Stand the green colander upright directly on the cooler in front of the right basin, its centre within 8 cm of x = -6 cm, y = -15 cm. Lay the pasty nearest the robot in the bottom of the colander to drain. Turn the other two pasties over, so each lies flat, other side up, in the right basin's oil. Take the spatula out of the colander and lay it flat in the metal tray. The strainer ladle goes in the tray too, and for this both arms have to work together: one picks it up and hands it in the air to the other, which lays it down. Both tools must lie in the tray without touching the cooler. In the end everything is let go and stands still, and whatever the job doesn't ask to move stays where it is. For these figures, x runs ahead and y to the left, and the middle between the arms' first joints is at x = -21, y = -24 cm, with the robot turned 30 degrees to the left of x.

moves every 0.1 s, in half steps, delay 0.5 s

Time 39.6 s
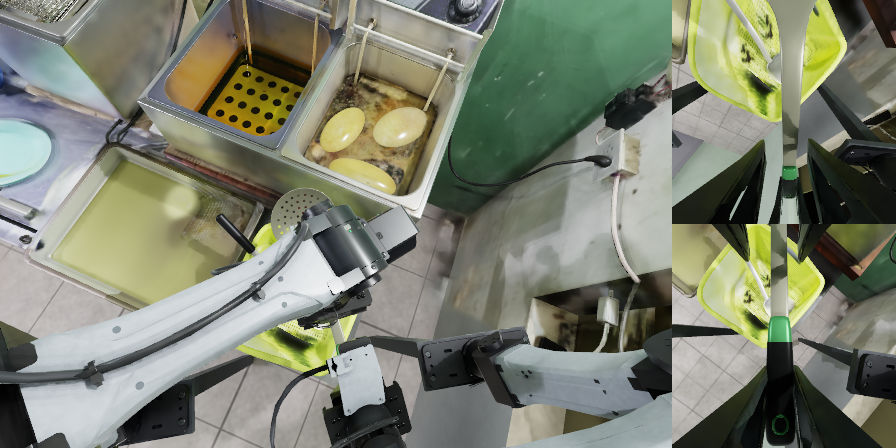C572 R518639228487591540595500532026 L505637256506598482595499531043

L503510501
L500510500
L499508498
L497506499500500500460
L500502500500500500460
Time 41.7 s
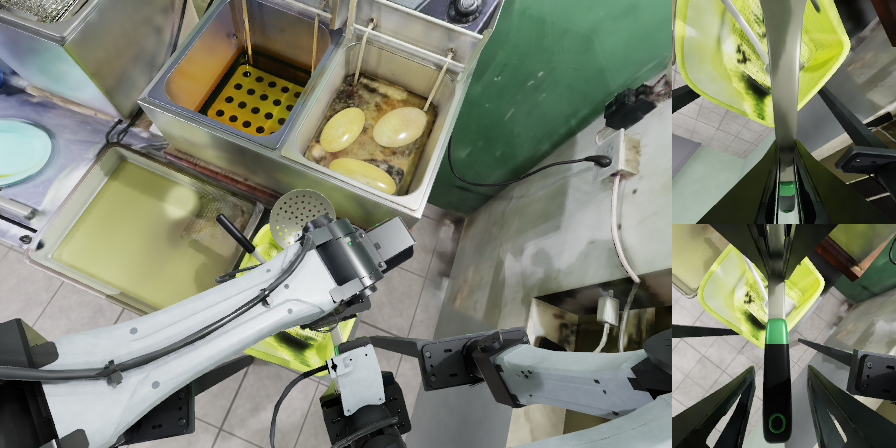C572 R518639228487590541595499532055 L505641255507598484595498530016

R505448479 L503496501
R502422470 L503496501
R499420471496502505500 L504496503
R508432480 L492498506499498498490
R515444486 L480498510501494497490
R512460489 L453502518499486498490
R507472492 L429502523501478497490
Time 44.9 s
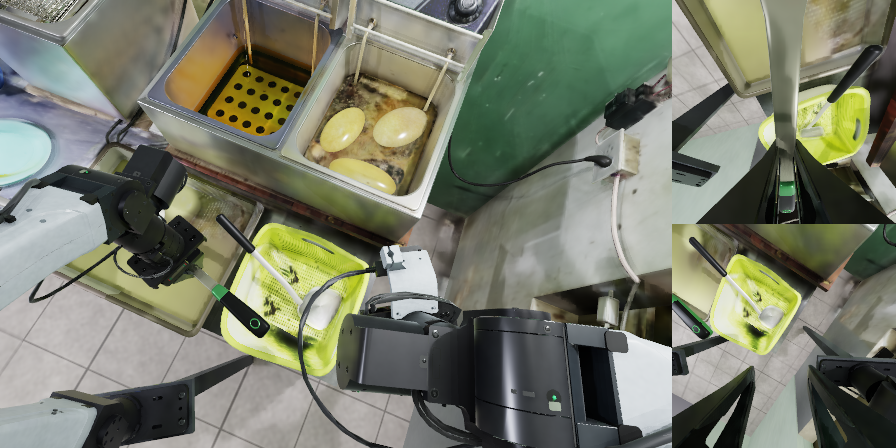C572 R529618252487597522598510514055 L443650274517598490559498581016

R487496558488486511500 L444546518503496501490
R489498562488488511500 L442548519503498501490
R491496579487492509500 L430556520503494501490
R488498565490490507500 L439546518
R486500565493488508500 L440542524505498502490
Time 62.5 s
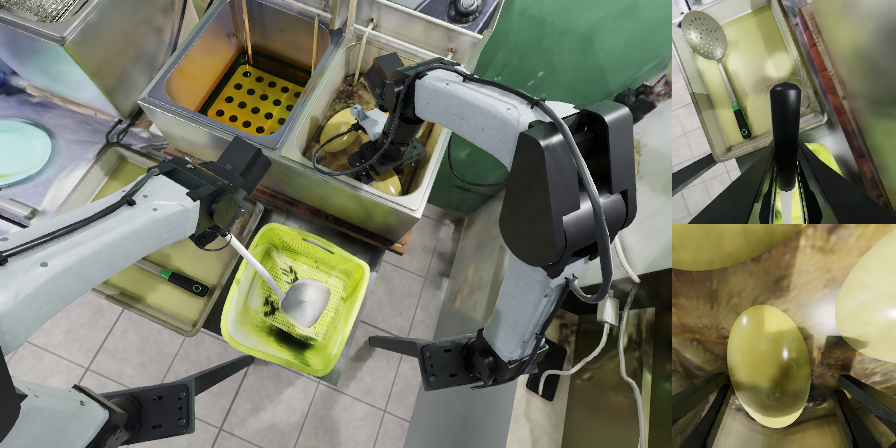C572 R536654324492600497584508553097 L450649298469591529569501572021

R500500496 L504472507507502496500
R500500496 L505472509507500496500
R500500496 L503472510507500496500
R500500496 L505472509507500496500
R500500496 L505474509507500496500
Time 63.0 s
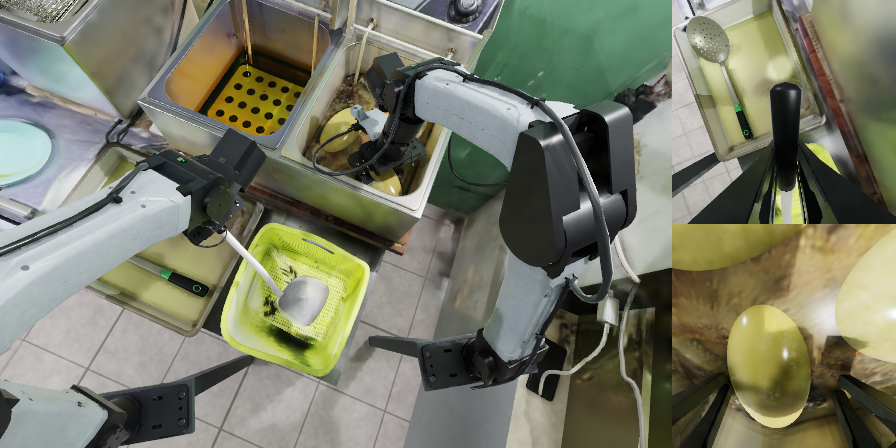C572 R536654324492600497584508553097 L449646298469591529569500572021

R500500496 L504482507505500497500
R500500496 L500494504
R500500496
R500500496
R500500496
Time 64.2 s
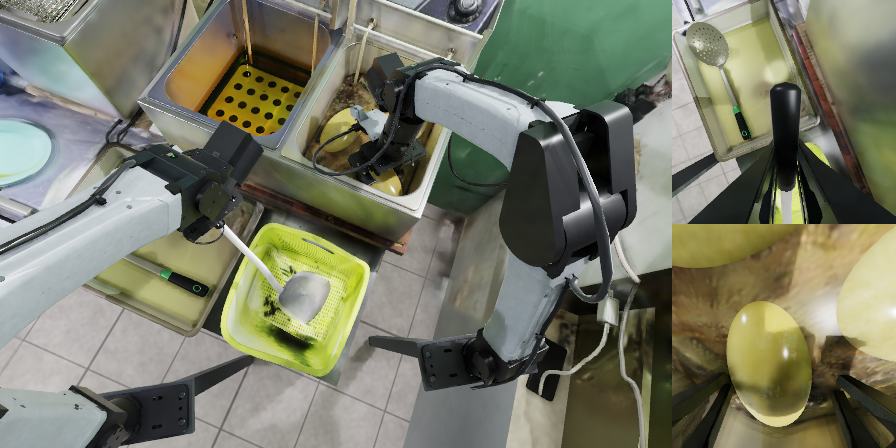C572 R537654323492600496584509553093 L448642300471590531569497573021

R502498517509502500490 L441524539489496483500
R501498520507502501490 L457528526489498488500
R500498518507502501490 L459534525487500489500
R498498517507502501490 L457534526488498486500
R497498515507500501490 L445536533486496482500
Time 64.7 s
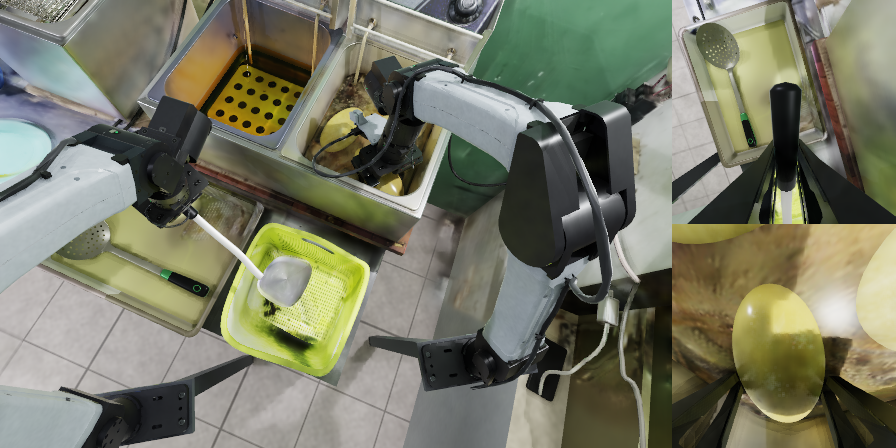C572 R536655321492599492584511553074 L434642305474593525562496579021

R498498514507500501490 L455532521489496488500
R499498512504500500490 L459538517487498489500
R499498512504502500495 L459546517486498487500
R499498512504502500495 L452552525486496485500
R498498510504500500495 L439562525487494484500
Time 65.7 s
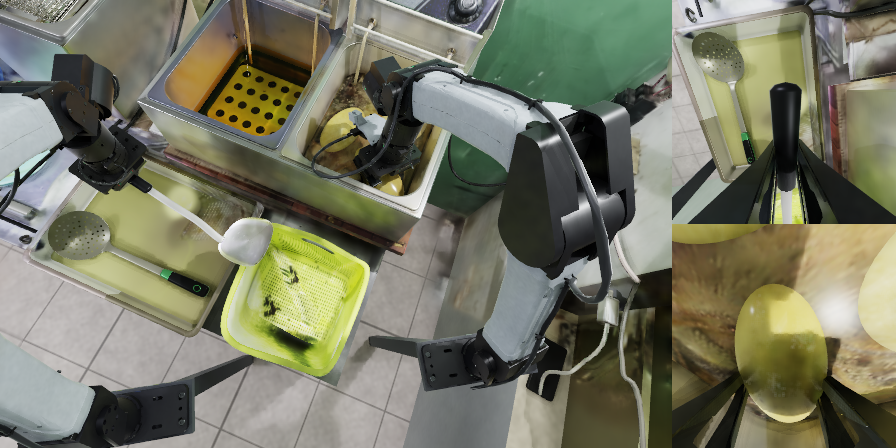C572 R536655321492599493584510553066 L408650317485598514550495586021

R496460500 L458590515490498485500
R495444494 L458590515491498487500
R495430489496500505500 L461590520494498488500
R497440481493500504500 L479570511495500489500
R499424476491500505500 L481572507495500489500
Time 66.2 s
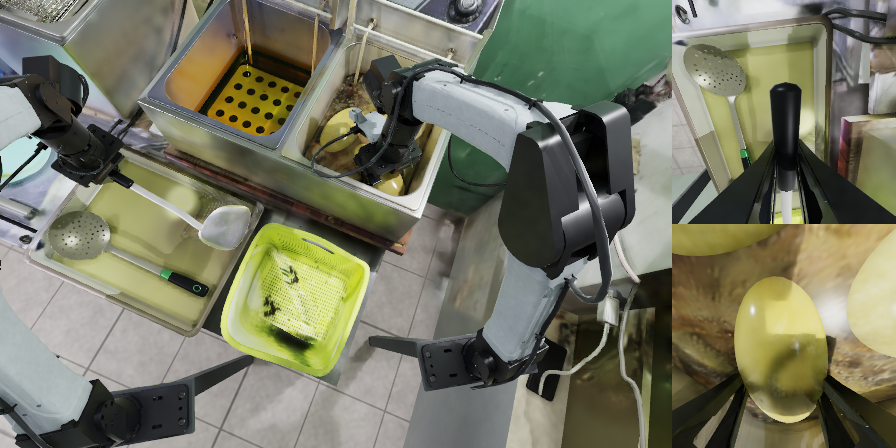C572 R537654324494600497584507554066 L395661322490599509546497589021

R500402473493500504500 L482576509495498489500
R499386476494500505500 L476586515495498489500
R501376475494500505500 L483596502493498490500
R502374470493500504500 L492594493493500490500
R504382464490500503500 L503586492494500492500
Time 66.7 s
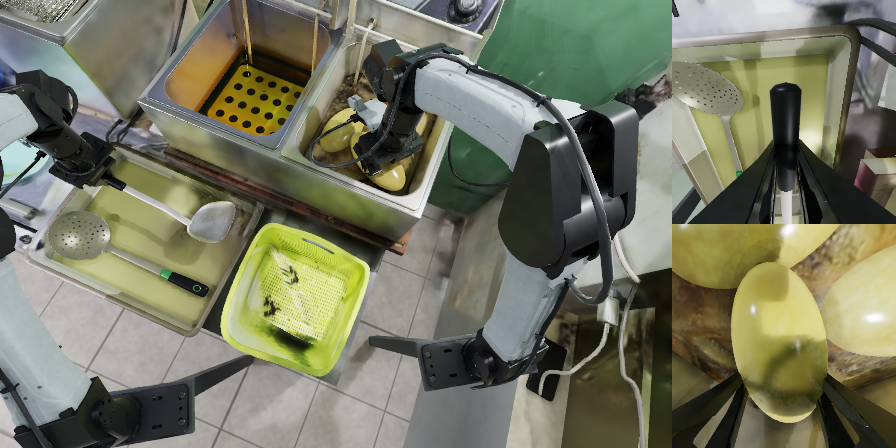C572 R536649326494600498584506554066 L385673326494600506543497590021

R506412459490500503500 L508564498496502493500
R508436455487500502500 L507562501499500494500
R508454455487500502500 L507560501499500494500
R506450463490500503500 L506566499499500494500
R502450470493500504500 L508566494497500495500
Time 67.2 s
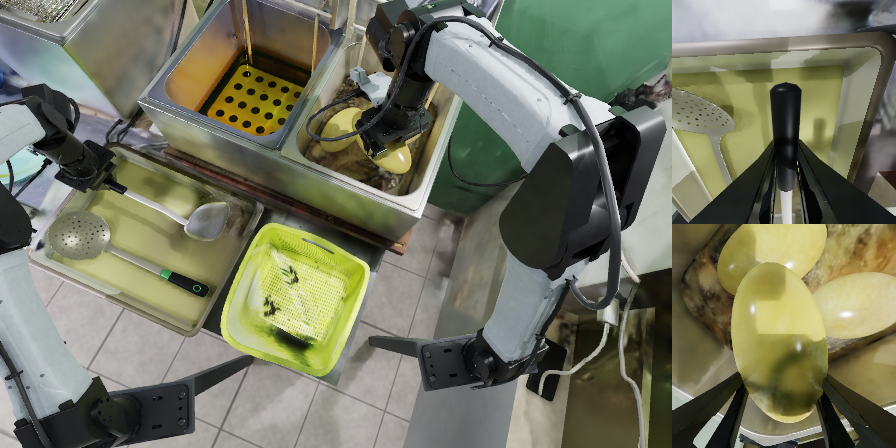C572 R535631329493600501584505554066 L380686327496600503541498591021

R501454472493500504500 L509560491497500495500
R501464472493500504500 L510548493497500495500
R501472470493500504500 L508544494499500494500
R501478470491500505500 L507546492497500495500
R501478472493500504500 L509550491497500495500
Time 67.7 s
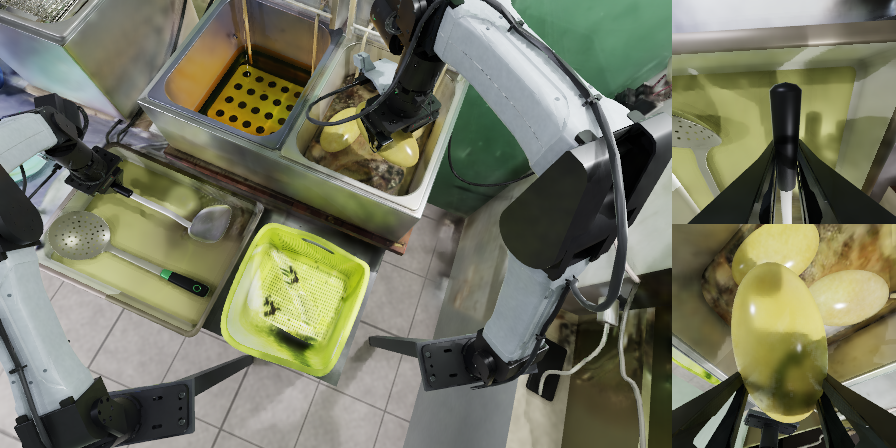C572 R536625327494600499584506554066 L380693329497600504542498591021

R501478472493500504500 L511552490496500493500
R499478476494500505500 L510550488496500493500
R497478481496500505500 L511542490497500495500
R496480488 L511536490497500495500
R497484495 L511532490497500495500
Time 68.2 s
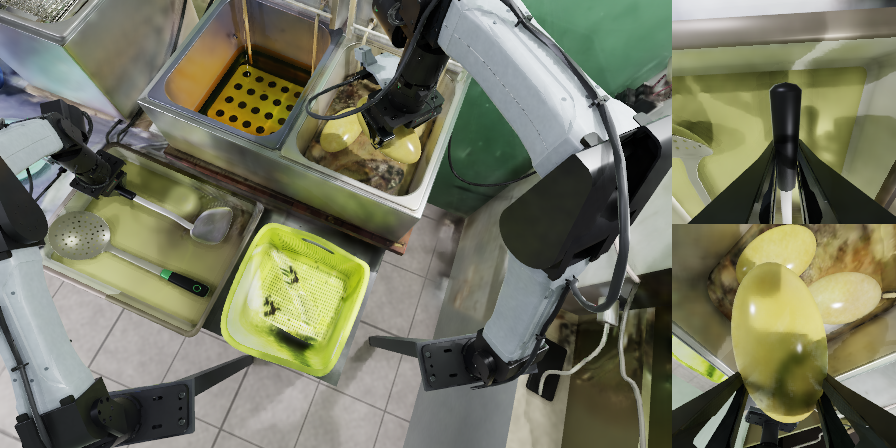C572 R536624326494600498584506554066 L379696329497600505542497591021

R497492499 L512532489496500493500
L511534487495500494500
R499502503 L511532487495500494500
R499504503 L511530487495500496500
R499504503 L508518489
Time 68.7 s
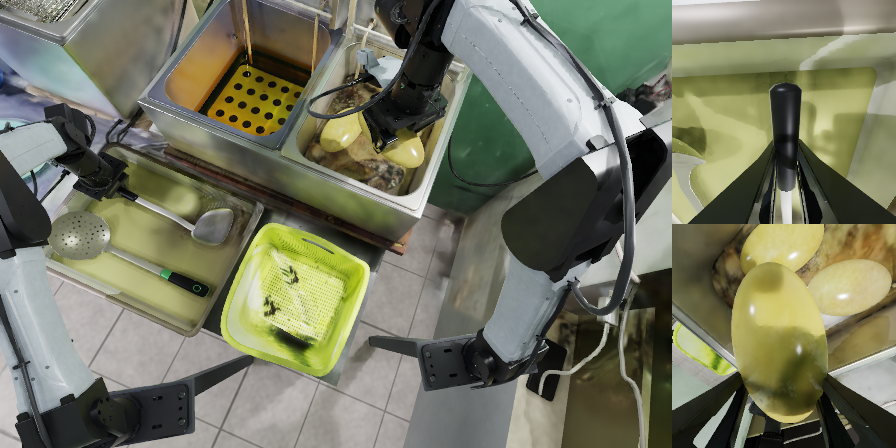C572 R536621323493600495584509554066 L379698329497600505542497591021

R499504503 L504508495
R499504503 L503504496
R499504503 L504504495
R499504503 L504502494
R499504503 L502502495
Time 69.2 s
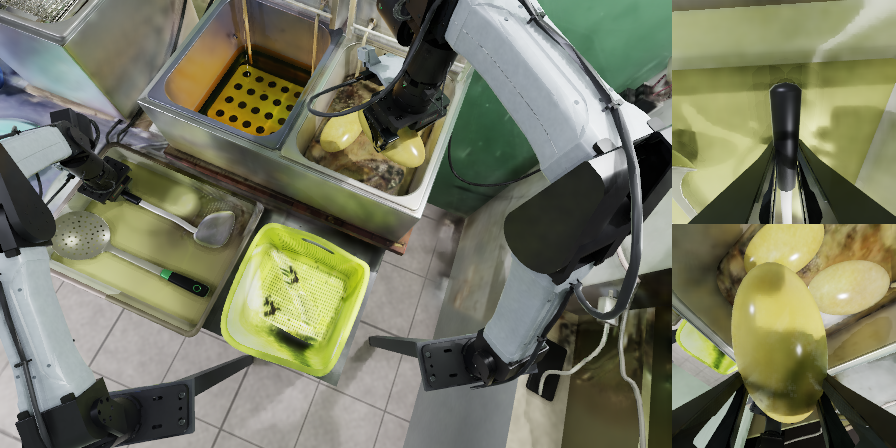C572 R536620323492600495584509554066 L380702328499600503542498591021

R499504503 L502502495
R499504503 L502502495
R499502503 L502502495
R499502503 L503502496
L503502496
L502502495
R501504502 L502502495
R501504502 L502502495
R501504502 L502502495
R500504500 L502502495
R500504500 L502502495
R500504500 L502502495
R494504492500496500500 L502498495
R486504482500490500500 L502494495
R469504462500478500500 L502494495497500499529
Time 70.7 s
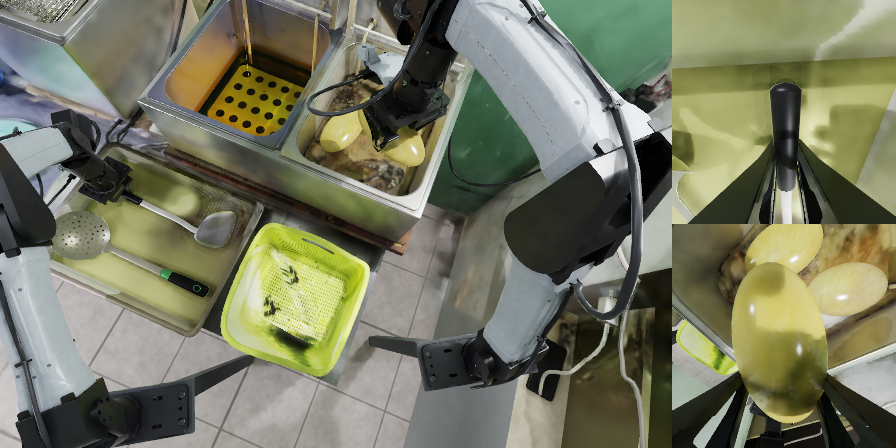C572 R536620323492600496584509554066 L380702328499600504542497591021

R455504438497468499500 L502494495497500499529
R459494442500468500500 L504494498499500498518
R457482439504466503500 L500494500
R457476439506464504500 L500494500
R464480440504466503500 L500494500
R457484434504462503500 L500484500
R453488430504460503500 L500474500
R461488437501464502500 L500472500
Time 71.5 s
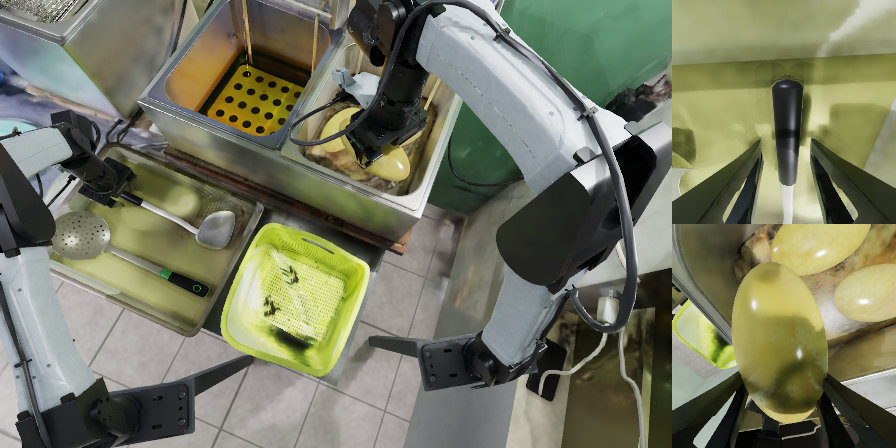C572 R527623316494600493575509566066 L380702328500600503541497591049

R460492435502464504500 L496442502
R462496434502464504500 L495412507
R470498441502470504500 L493404513
R471506443502474504500 L487388514507500505500
R472518445504478503500 L488388504507500505500
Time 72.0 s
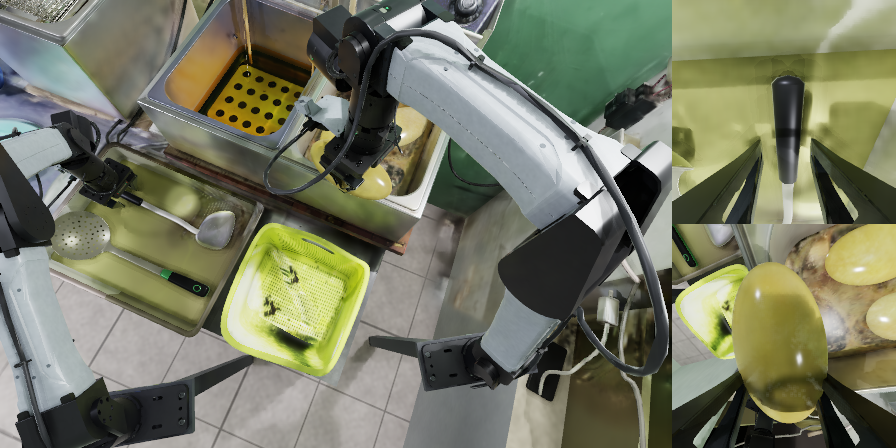C572 R517623305495600492558509581066 L381702327501600502541497591049

R476524445502480504500 L489392492
R475534447502484504500 L485392483502500504509
R479540455505488504500 L480390479503500505509
R480548456505492506500 L479390472
R484530470505496506500 L483414480
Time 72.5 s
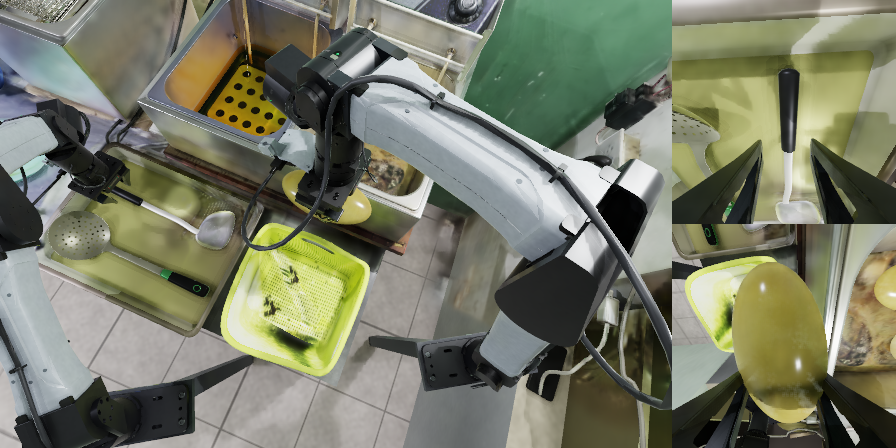C572 R509626295497600491543510590066 L382690326502600502541498591049

R484534472506498508500 L483414480505502504505
R482542473506500508500 L483412475502502504505
R485560463503502505500 L483400466
R486544469 L481412481505500504500
R483548471504502507500 L485410479505502504506
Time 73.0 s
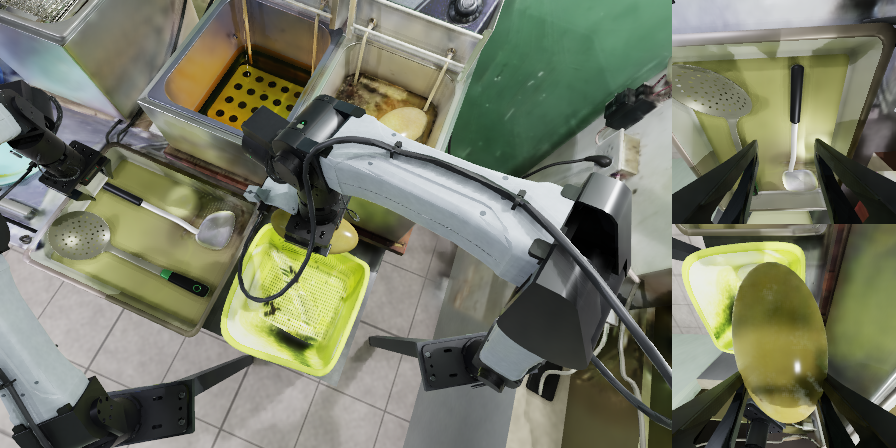C572 R505637285500599489534510593066 L380673321502600502541497591057

R483558471503502505500 L487414475502502504506
R483576459 L488408468
R487560466 L487422475
R487568471 L487432484505500504500
R490574471 L488442490505502504500
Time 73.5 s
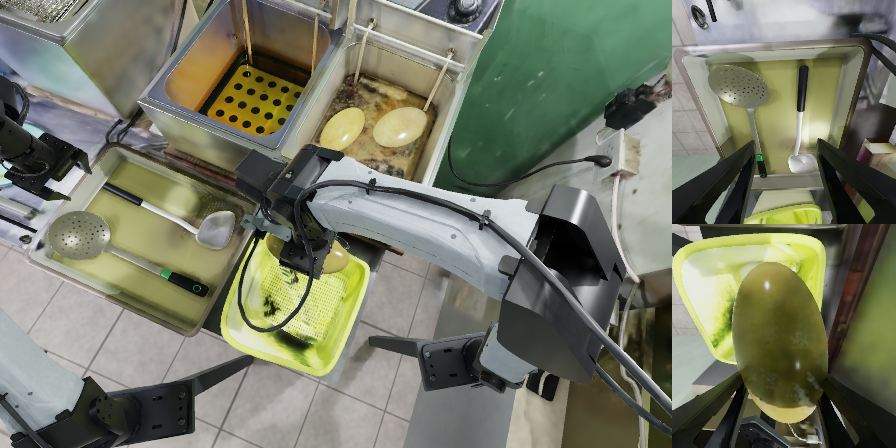C572 R502646281498600492534509594066 L378660317501600503541497591065

R490586467 L489446492505502504500
R493568470 L489452497505500506500
R494570476 L488456504507500505500
R494574483 L488462506508500507500
R494590480 L488464508508500507500
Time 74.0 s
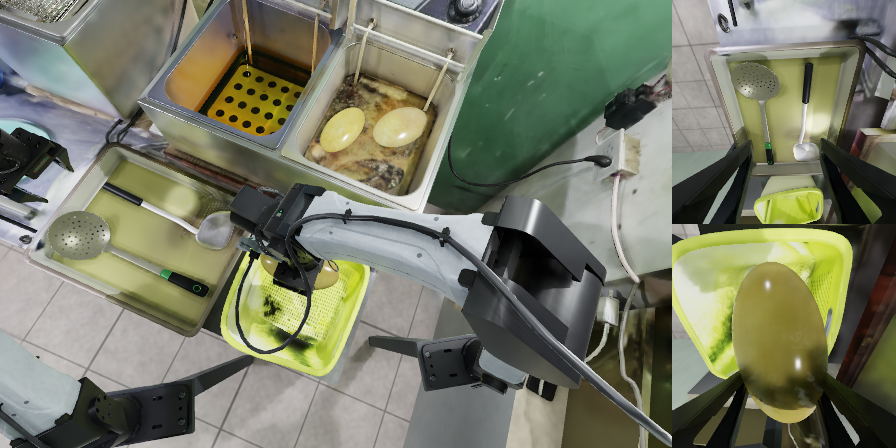C572 R499658275496600493534508594066 L377651312502600501541498591068

R502572481 L487466509508500507500
R502570486 L487466509508500507500
R500572491 L487468509508500507500
R500584491 L488478508505500506500
R507574487 L493488504
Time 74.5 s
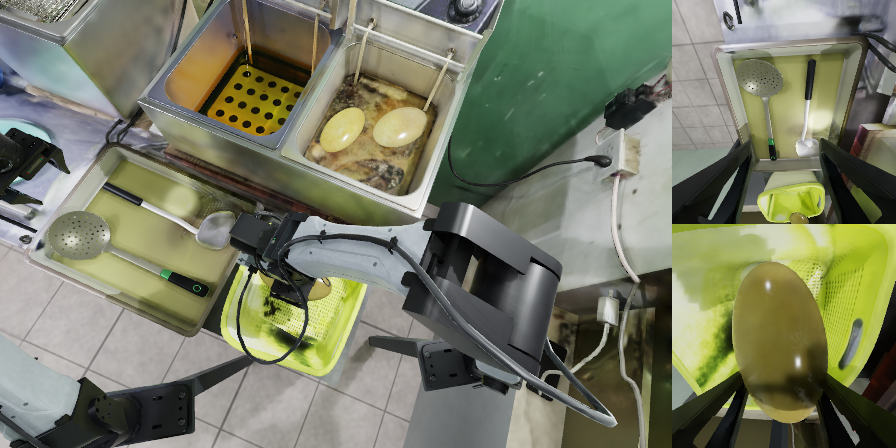C572 R496672271496600493534508594066 L378649310503600500542499591068

R511562486
R505550488 L499504498
R506548490
R510546488
R512538489
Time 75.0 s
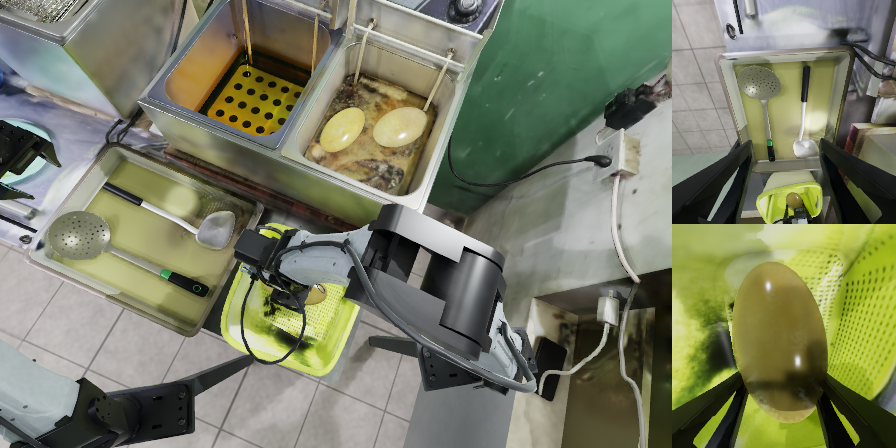C572 R495687270497600493535508593066 L376644312500600504542496591068

R511528490
R511524490
R511524490
R512524489
R512526489
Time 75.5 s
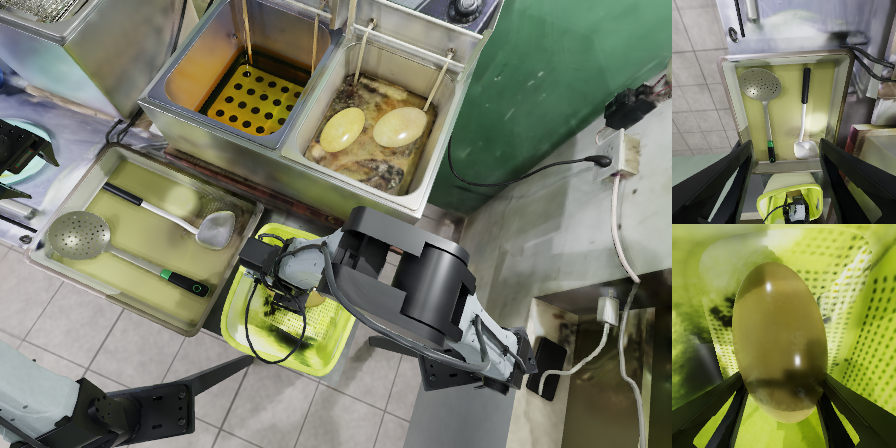C572 R495695270496600493535508593066 L376644311499600503542497591068

R512522489
R511516490
R509510491
R509506491
R511506490
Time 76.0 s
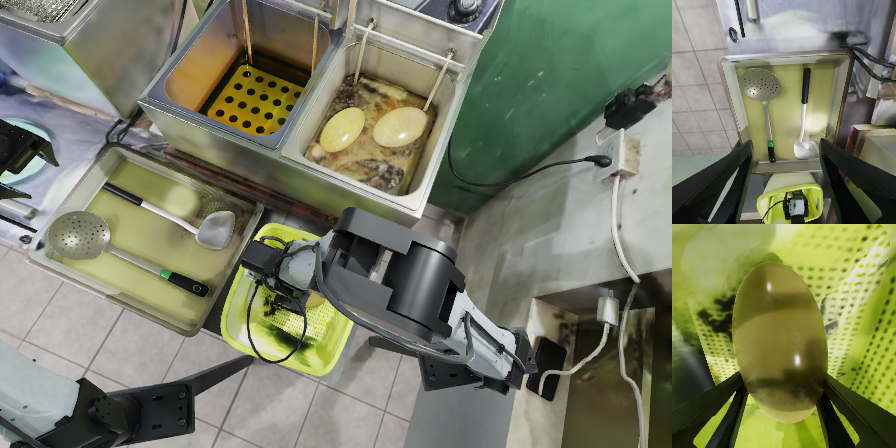C572 R495698270496600493535508593066 L376644311499600503542497591068

R511506490
R511506490
R511506490
R512506492
R510504493
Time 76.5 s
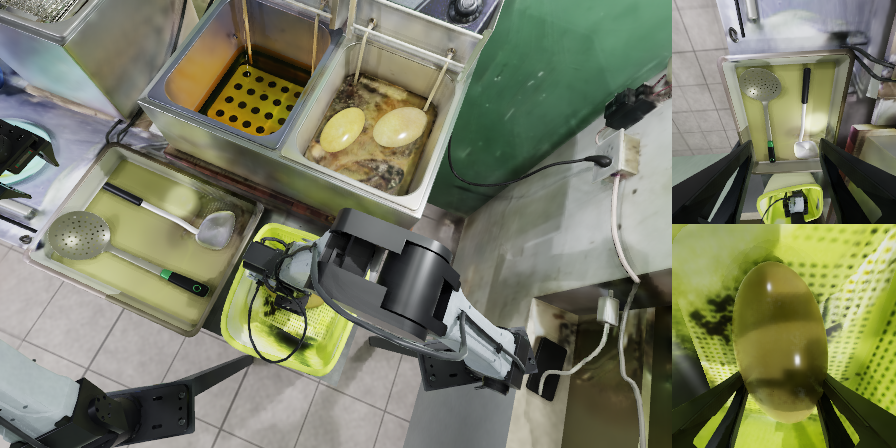C572 R495700270495600493535508594066 L376644311499600503542497591068

R508502494
R509502495
R509502495
R507500496
R507500496
R507500496
R507500496
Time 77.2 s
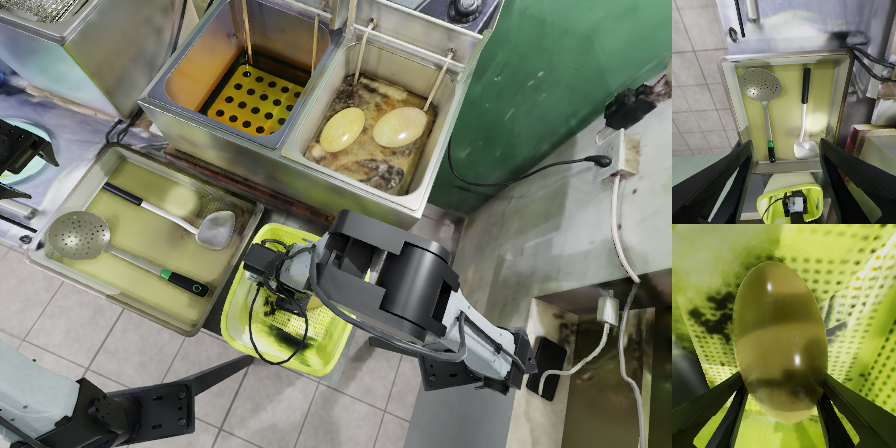C572 R495700269495600493534508594066 L376644311499600503542497591068

R507500496
R507500496
R505500497
R505500497
R505500497
R504500498
R504500498
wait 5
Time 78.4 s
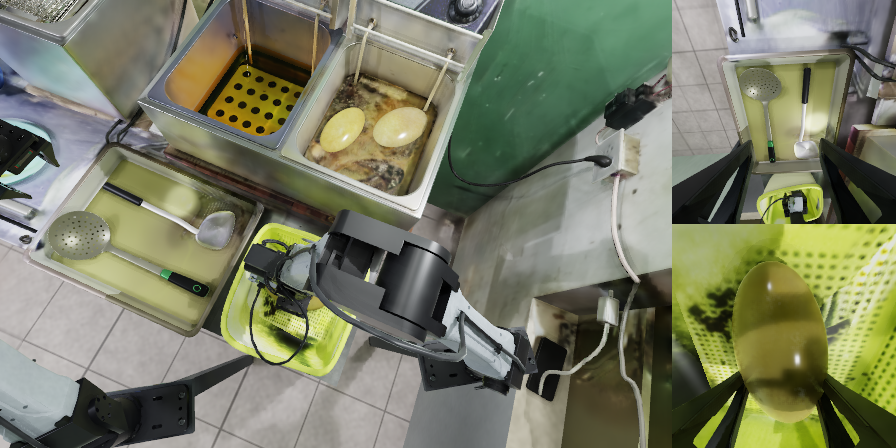C572 R496700268496600492534509593066 L376644311499600503542497591068

hold
R499498503
R499494503
R499494503501500502529
R499494503501500502529
R494494505502500504517
R480492510504500507500
R481492512504500507500
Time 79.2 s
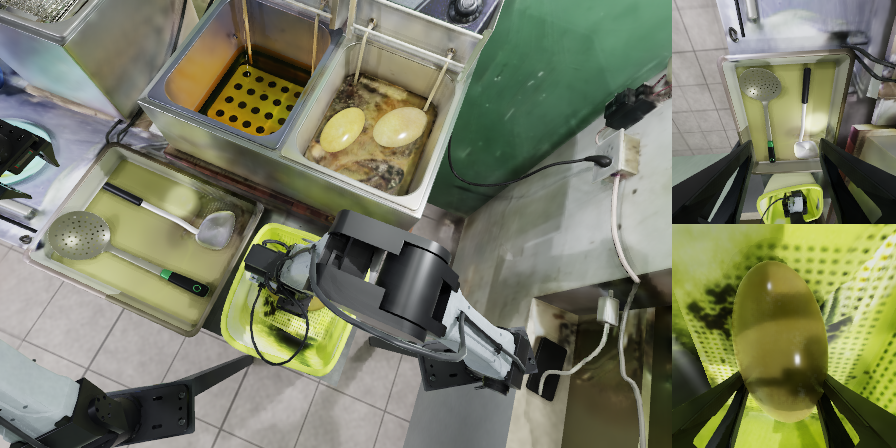C572 R496700268497600492534509593066 L376644311499600503542497591068

R480492510504500507500
R481478512504500507500
R481464512504500507500
R484428513504502507500
R485394514505504504500
R489366510505514502500
R494356505506524495500
R503358505508536489500
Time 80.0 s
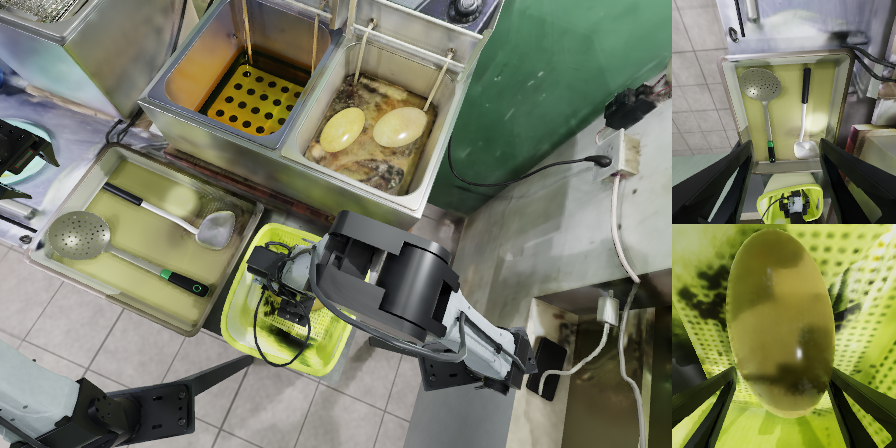C572 R498700267499600491535509593093 L376644311499600503542497591068

R507360510509544486500
R520372517509550486500
R530382527507554487500
R540392538508556489500
R543398548509558491500
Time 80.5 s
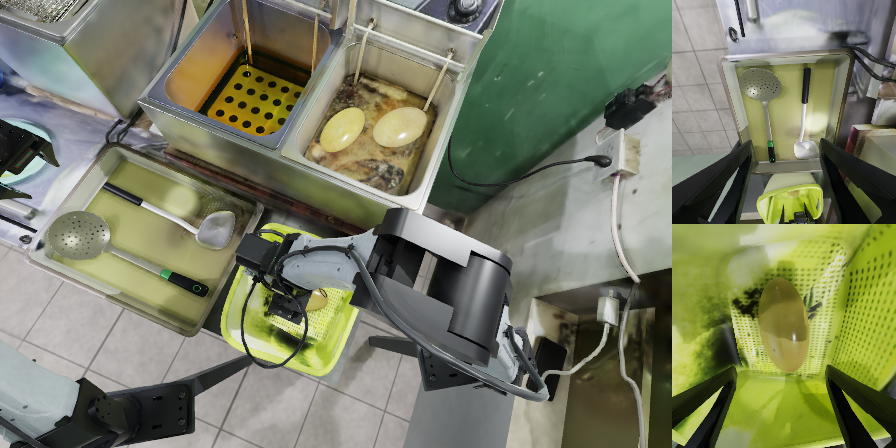C572 R496677269497600493543507590093 L376644311499600503542497591068

R544398554512560492500
R542396555512558494500
R539396554512558494500
R541396553511558495500
R543396552511558495500
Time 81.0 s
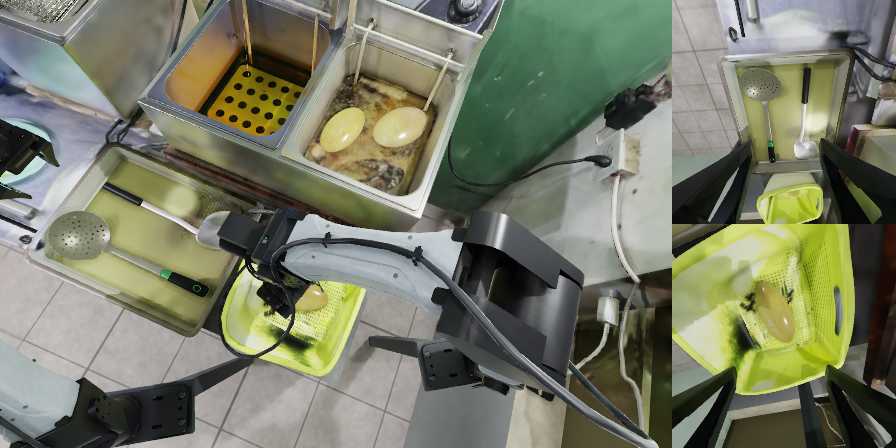C572 R500656271502600497568501574093 L376644311499600503542497591068

R546396550512558494500
R548400554512556494500
R549404560514556493500
R551426573515550490500
R550448580515544490500
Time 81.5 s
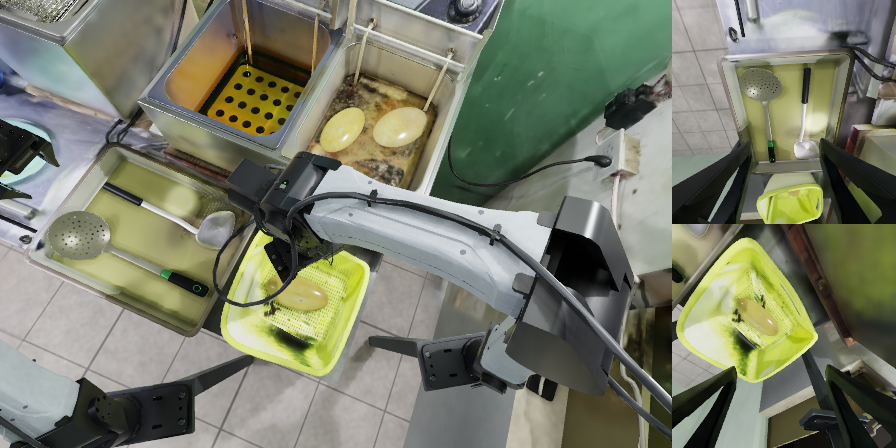C572 R506639280505600500589495545093 L376644311499600503542497591068

R546472576513536486500
R541494580512532485500
R538504586514532484500
R535504590516530487500
R539510593520534487500
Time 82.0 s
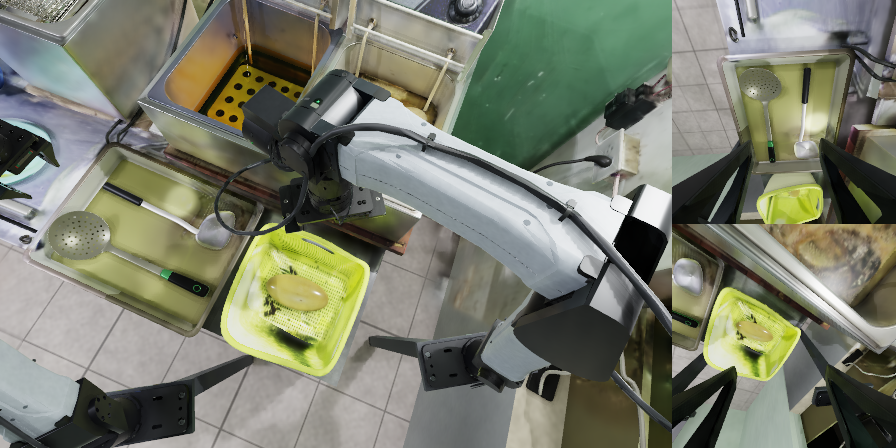C572 R512623291507600506599492513093 L376644311499600503542497591068

R539514594525536487500
R530514577521530489500
R529520582526534489500
R528524589530538489500
R520518575528530493500
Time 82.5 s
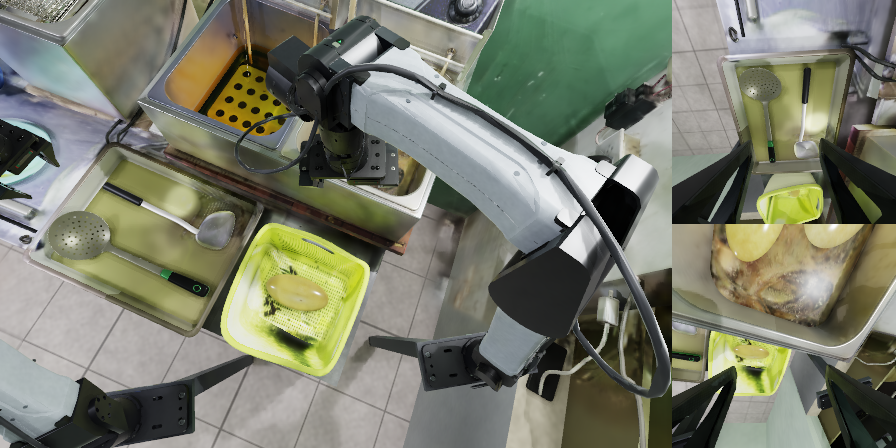C572 R518623305516598509599485492093 L376644311499600503542497591068

R526522581529534492500
R529522586532538492500
R523518576529530494500
R528524585532534492500
R530524588534536492500
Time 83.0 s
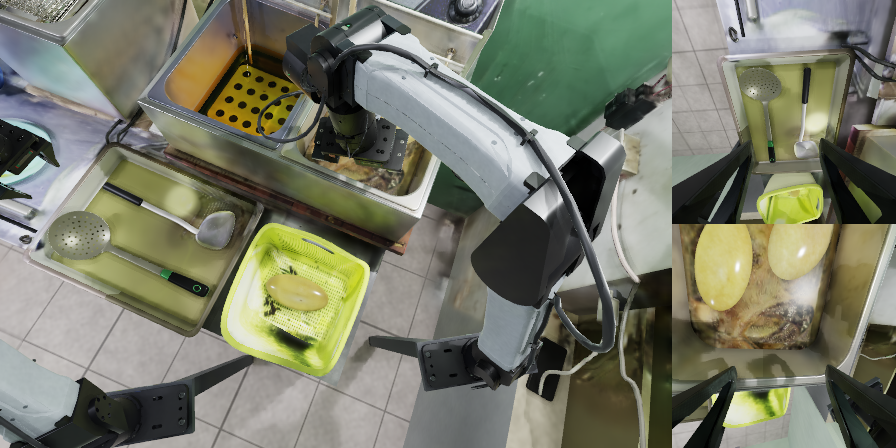C572 R523628315524596513594480473093 L376644311499600503542497591068

R523518576530530493500
R526520577530530493500
R527514574530530493500
R525514575532530492500
R521510563526524493500
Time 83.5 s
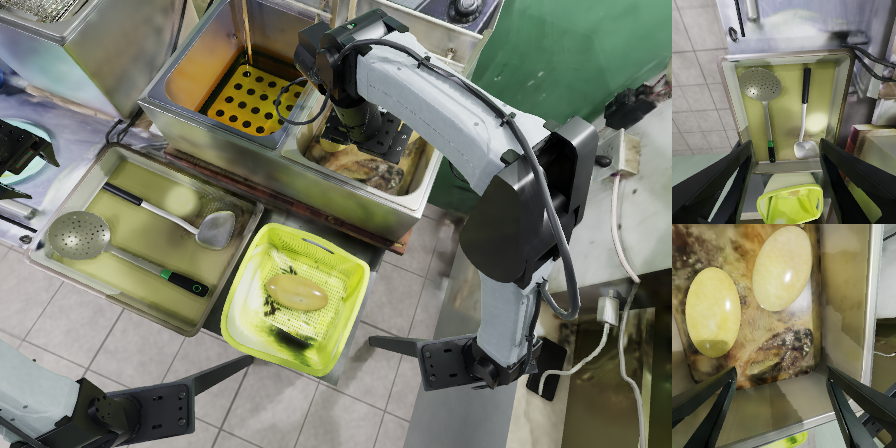C572 R527633325531593519586481453093 L376644311499600503542497591068

R523508553526522493500
R521502550527522495500
R523500549527522495500
R524504546524520494500
R522506543521518494500
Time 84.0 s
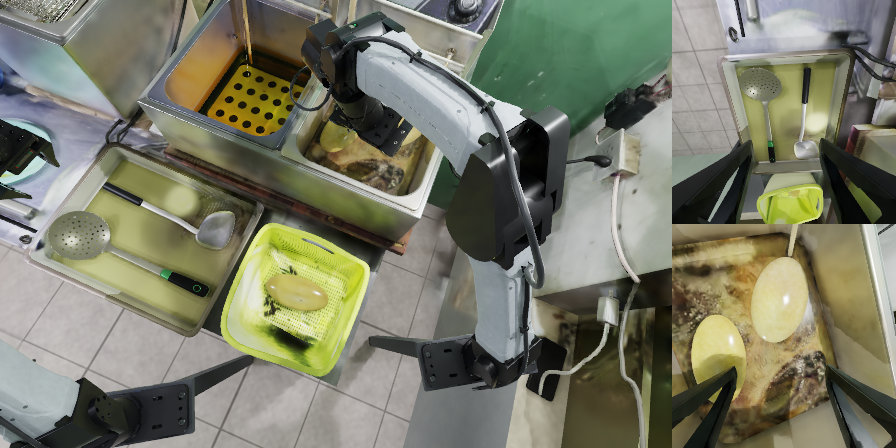C572 R531639336538589524575485436093 L376644311499600503542497591068

R522504538523520493500
R524500537526520493500
R525498536526522493500
R523500531521518494500
R521502523514514493500
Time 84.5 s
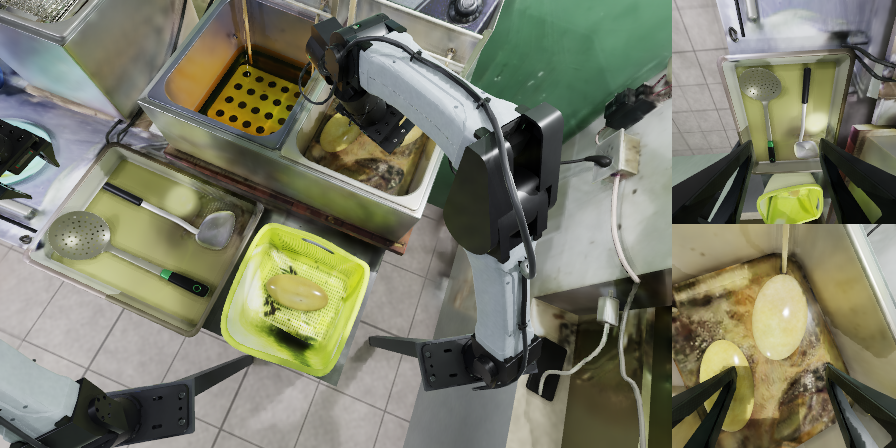C572 R533640340541587528569491428093 L376644311499600503542497591068

R517504520512508492500
R515504517510506493500
R514504518508504494500
R514506515505504493500
R514506513505504493500
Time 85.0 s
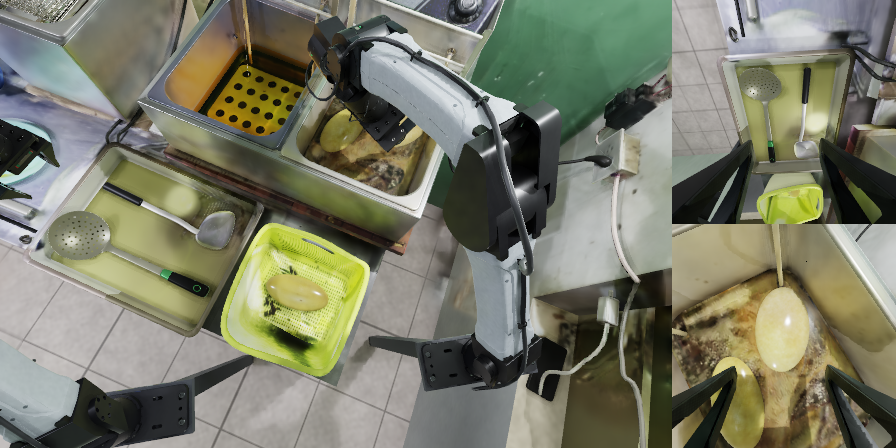C572 R534640343544584532561498421093 L376644311499600503542497591068

R509506509
R504498507
R500496504
R498496501
R496496502
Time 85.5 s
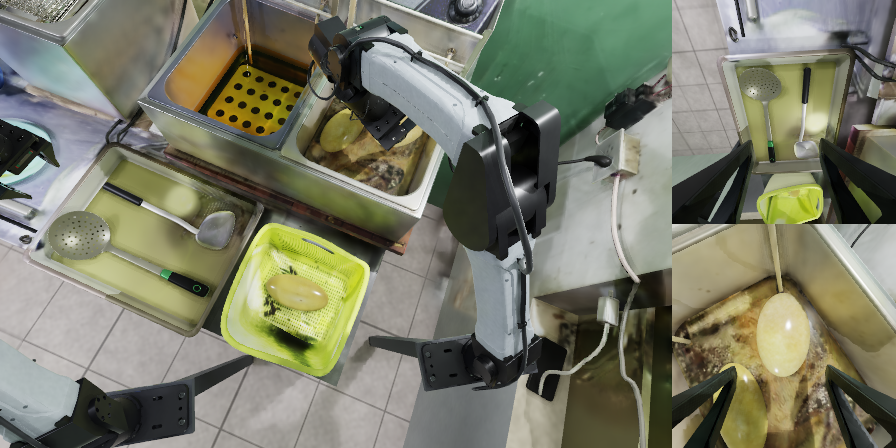C572 R536640344547582533559498419093 L376644311499600503542497591068

hold
R498496501
R498498501
hold
hold
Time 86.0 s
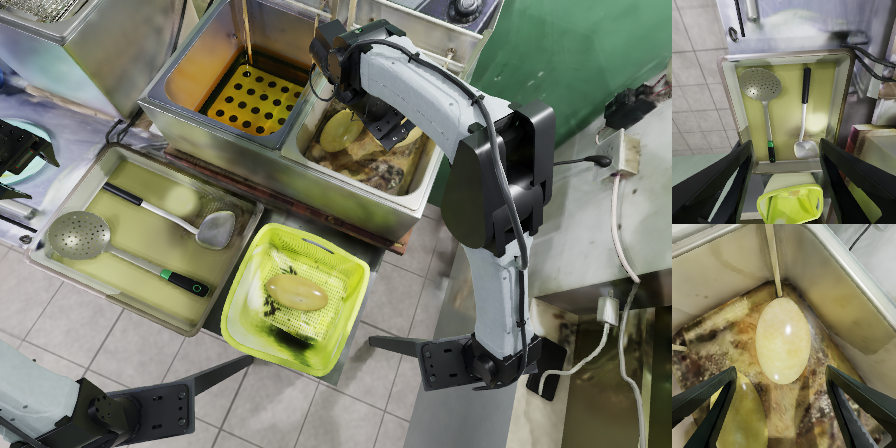C572 R537641345549580534558499419093 L376644311499600503542497591068

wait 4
R508512503
R515524508
R528542515498498501505
R538556517498496501505
R536558517
R523546519
R510534520502494504500
R506532515499494503500
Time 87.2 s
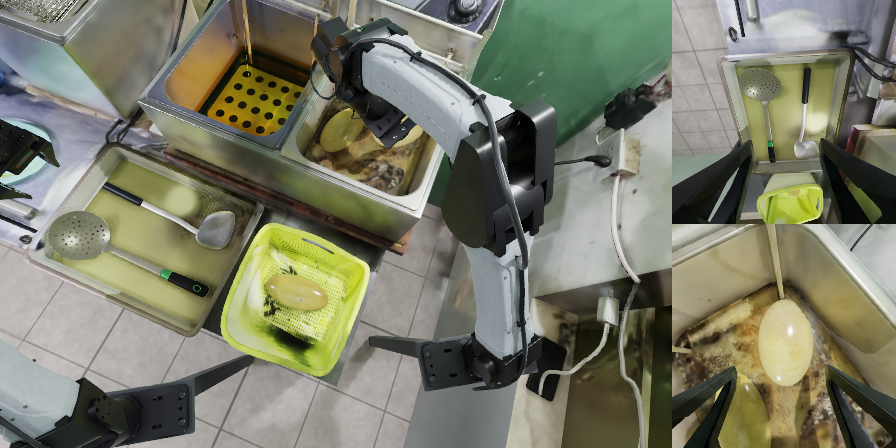C572 R538642347548580535558500418095 L376644311499600503542497591068

R506536508
R508536503
R508534498
R508532498
R506534499
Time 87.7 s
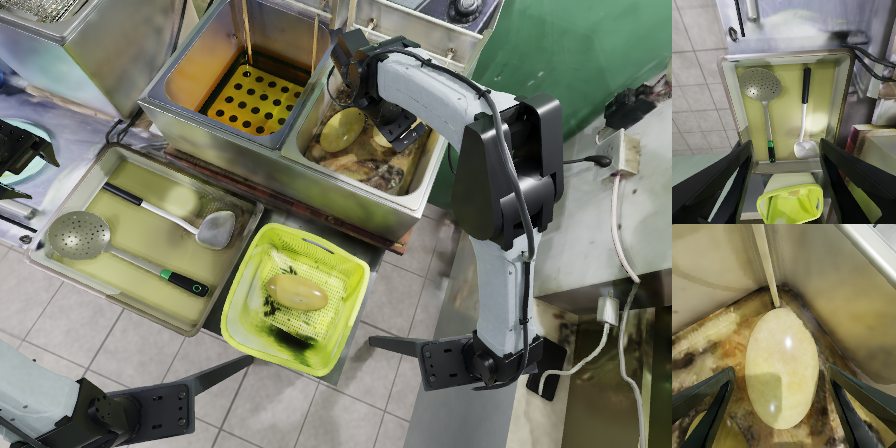C572 R544649350548580535558501419097 L376644311499600503542497591068

R508534498
R505530497
R502526495
R499522494
R497520495
